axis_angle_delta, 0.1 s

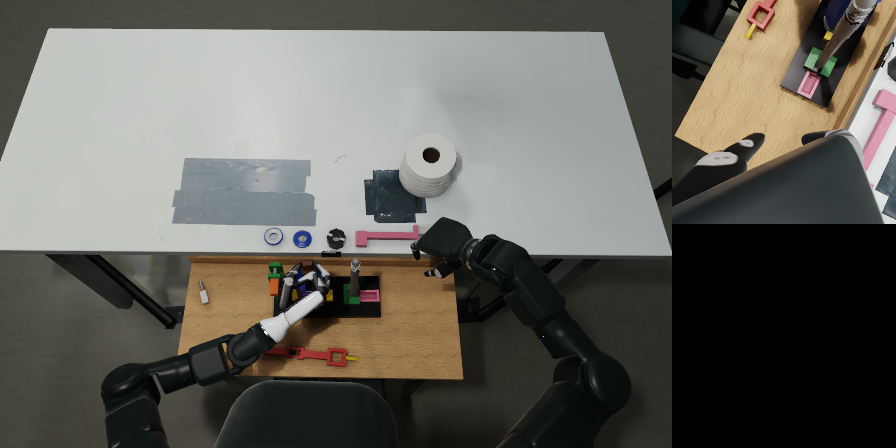R 464 -196 175, -18 33 -93, 87 49 1, 29, tips -17 89 194, -10 133 186, -19 101 133, -40 110 125, -61 122 120. L 469 43 146, 97 9 -23, 10 -100 0, 21, tips 61 99 162, 52 154 157, 50 112 118, 72 114 107, 94 120 97. Camera 77 -37 1145, 44 2 -90, 5 -100 0

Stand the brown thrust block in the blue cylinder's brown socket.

right position: 0.0 0.0 0.0; gripper: 3.4; thumb: 0.0 0.0 0.0; index: 0.0 -0.1 0.0
left position: -0.2 -0.2 -0.8; rotation: -0.02 -0.43 -0.90 1.0; gripper: 0.0; thumb: 0.0 0.0 0.0; index: 0.0 0.0 0.0; middle: 0.0 0.0 0.0; ring: 0.0 0.0 0.0
